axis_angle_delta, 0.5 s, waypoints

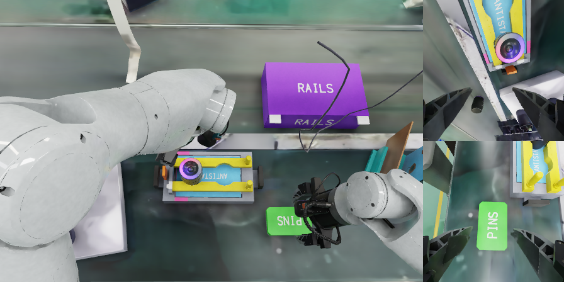R 222 -215 78, -1 34 -94, 100 2 0, 78. L 388 99 146, 9 33 -94, -96 27 0, 78. Camera 96 -2 859, 38 0 -92, 1 -100 1

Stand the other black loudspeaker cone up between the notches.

right position: 0.0 0.0 0.0; gripper: 7.9
left position: 9.8 12.6 -1.2; rotation: 0.95 -0.29 0.09 7.5; gripper: 7.9
